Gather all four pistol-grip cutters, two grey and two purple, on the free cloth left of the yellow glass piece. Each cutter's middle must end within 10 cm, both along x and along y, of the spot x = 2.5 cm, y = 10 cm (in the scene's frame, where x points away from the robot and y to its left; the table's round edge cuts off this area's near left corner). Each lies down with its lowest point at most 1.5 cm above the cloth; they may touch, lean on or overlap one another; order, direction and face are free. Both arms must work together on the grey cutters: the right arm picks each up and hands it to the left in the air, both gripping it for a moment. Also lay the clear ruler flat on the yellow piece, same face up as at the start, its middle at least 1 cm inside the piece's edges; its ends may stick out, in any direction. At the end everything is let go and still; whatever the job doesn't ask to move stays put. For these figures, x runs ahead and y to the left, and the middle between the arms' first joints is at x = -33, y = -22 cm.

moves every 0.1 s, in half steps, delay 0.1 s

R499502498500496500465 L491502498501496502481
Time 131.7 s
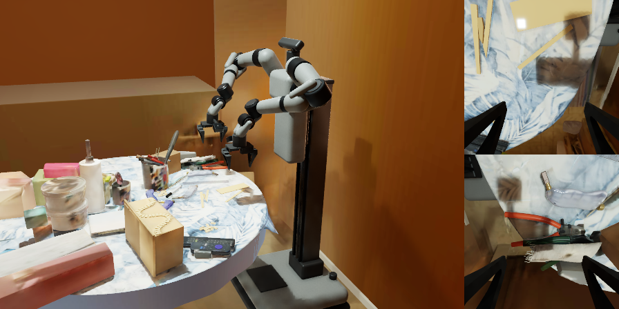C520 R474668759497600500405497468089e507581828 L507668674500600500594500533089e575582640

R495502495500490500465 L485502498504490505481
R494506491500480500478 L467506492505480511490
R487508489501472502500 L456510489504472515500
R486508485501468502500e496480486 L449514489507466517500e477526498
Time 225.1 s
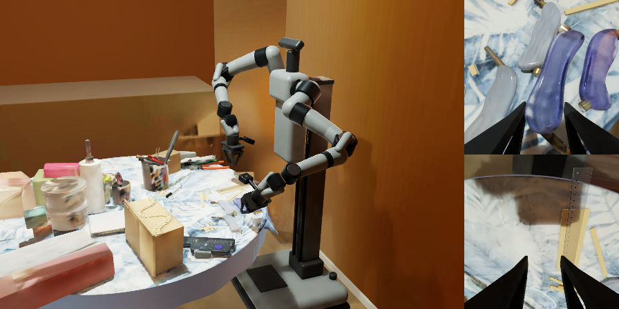C520 R499681718500600501552501415037e489590797 L513696631458577548576501565043e608635655

L503514497
L499514496
L498514499
L494506493
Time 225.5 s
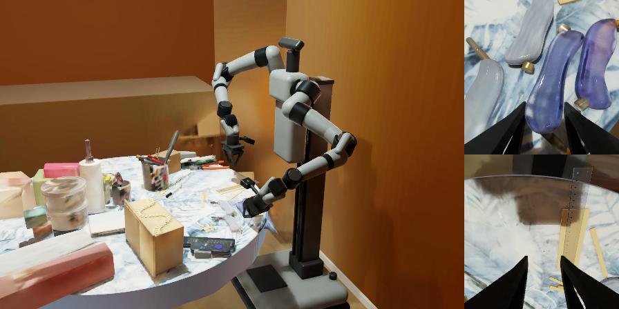C520 R499681718500600501552501415037e489590797 L515701633460577551577498564043e608636656

L492504492
L492500492
L494502493
L494502493
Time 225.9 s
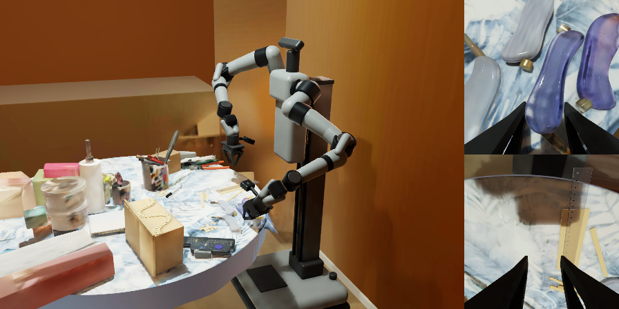C520 R499681718500600501552501415037e489590797 L515702632460577550577498564043e607636655

L494506493
L492502494
L495500495
L496500495
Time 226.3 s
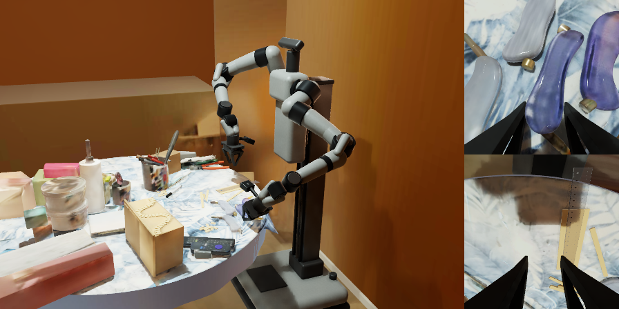C520 R499681718500600501552501415037e489590797 L514703632460576550577499564043e606636655

L496500495
L496500495
L499500496
hold
hold
L499500496
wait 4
L499500498499500498514
L500500500499500498512
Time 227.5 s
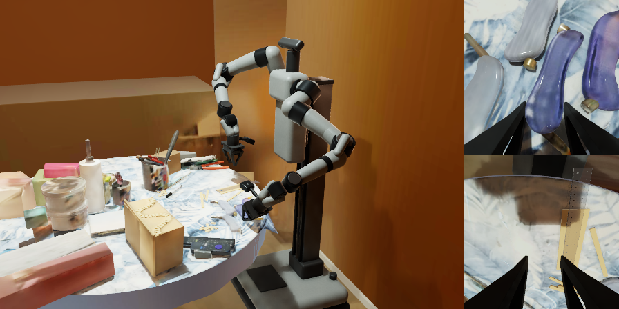C520 R499681718500600501552501415037e489590797 L514703632459576550577500564042e606637655

L500500500500500500512
hold
hold
hold
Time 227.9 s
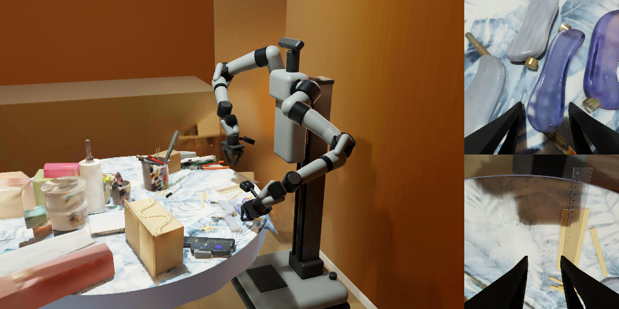C520 R499681718500600501552501415037e489590797 L514703631459577549577500564053e606636655

hold
L500496500
L500496500
L501474502
L501452502
L500428508
L504420515503506497500
L506436513503506495500
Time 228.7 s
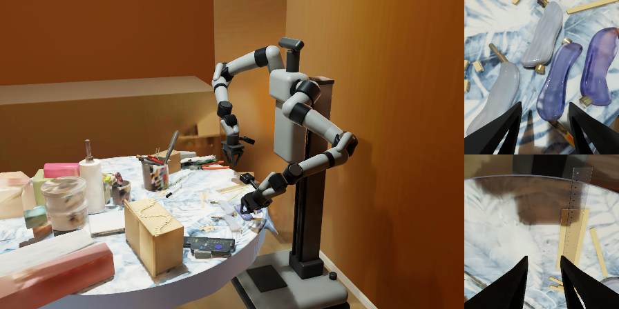C520 R499681718500600501552501415037e489590797 L513692629456577547575502566053e609635656

L508458514503506495500
L508484514503504495500
L508496512
L505502511503504497500
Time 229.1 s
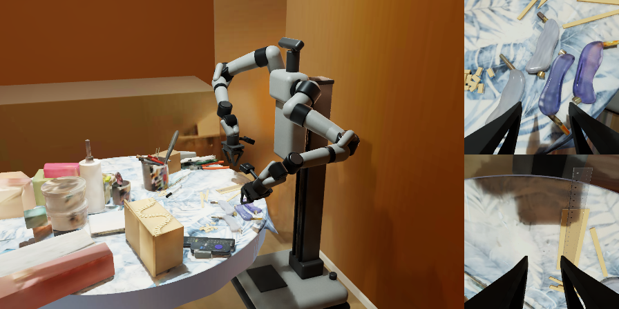C520 R499681718500600501552501415037e489590797 L513684629457577547575502566053e610634656

L505502511504504499500
L505500509
L503500510
L502500508
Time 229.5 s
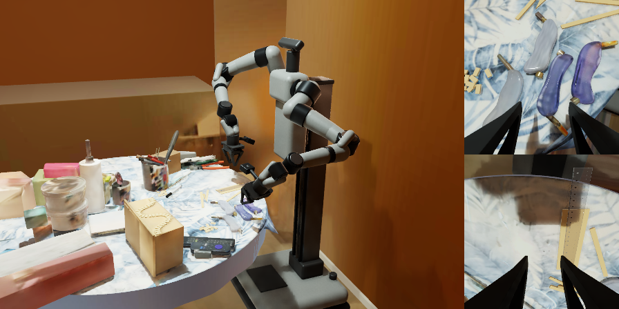C520 R499681718500600501552501415037e489590797 L513684630458577548576501565053e610634656

L502500506
hold
hold
hold
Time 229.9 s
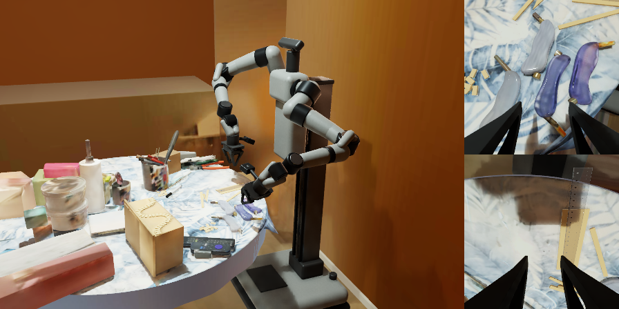C520 R499681718500600501552501415037e489590797 L514684631459577549576500565053e610634656

hold
hold
hold
hold
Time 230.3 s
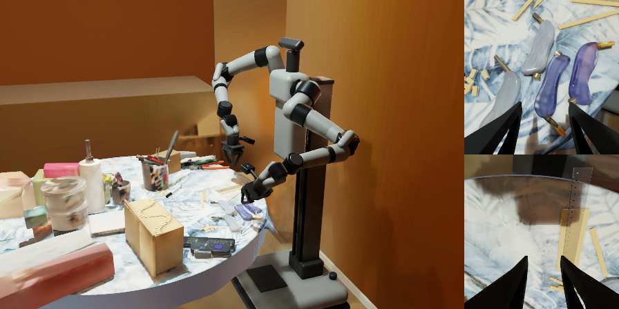C520 R499681718500600501552501415037e489590797 L514684631459577549576500565053e610634656

hold
hold
hold
hold
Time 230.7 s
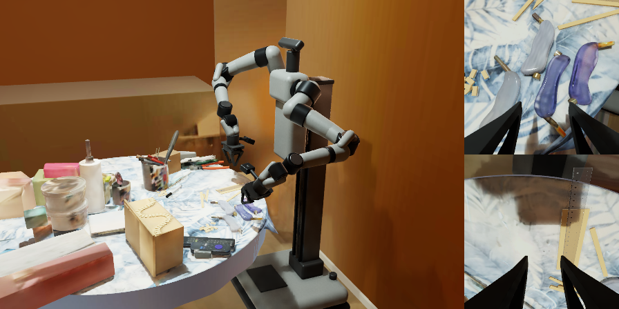C520 R499681718500600501552501415037e489590797 L514684631459577549576500565053e610634656

hold
hold
hold
hold
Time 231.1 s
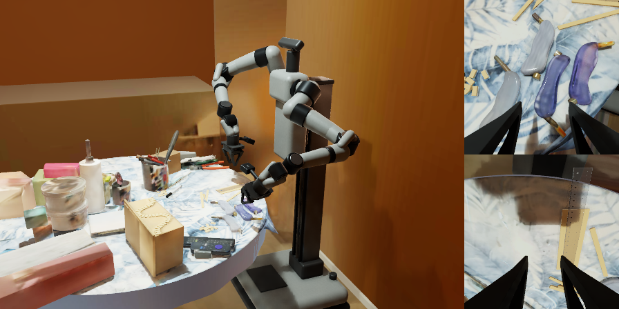C520 R499681718500600501552501415037e489590797 L514684631459577549576500565053e610634656

done
